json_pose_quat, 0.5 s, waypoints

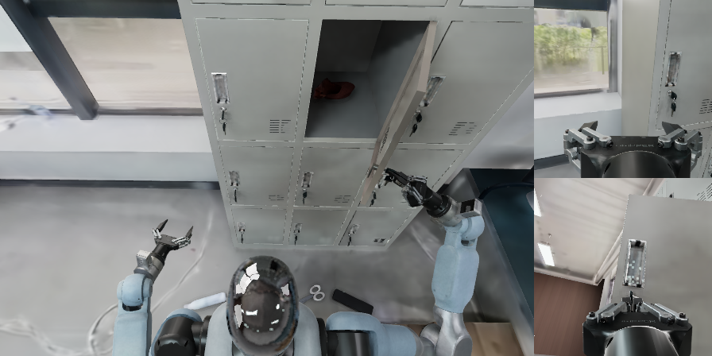R 377 -328 1115, 26 83 49, 93 -36 12, 5. L 418 330 708, 93 -25 -28, -26 -97 0, 104. Camera -101 -7 1778, 56 1 -83, 2 -100 0
{"right": {"position": [0.377, -0.328, 1.115], "rotation": [0.463, -0.384, -0.326, -0.729], "gripper": 0.005}, "left": {"position": [0.418, 0.330, 0.708], "rotation": [0.078, 0.795, -0.103, 0.593], "gripper": 0.104}}

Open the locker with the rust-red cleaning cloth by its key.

{"right": {"position": [0.376, -0.348, 1.115], "rotation": [0.487, -0.372, -0.338, -0.714], "gripper": 0.000}}
